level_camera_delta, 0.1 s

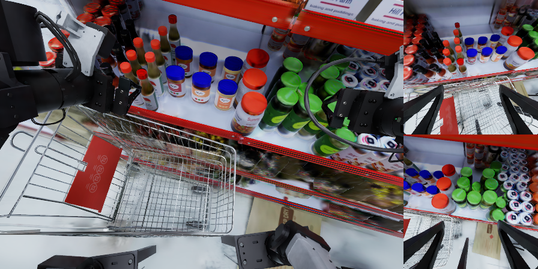R 316 294 224, 6 71 70, 100 1 -9, 93. L -163 310 282, 31 62 72, 92 0 -40, 97. Camera 583, 5 88 46, 100 -6 0

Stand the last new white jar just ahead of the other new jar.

R500500500500500500501 L497498484496499501501
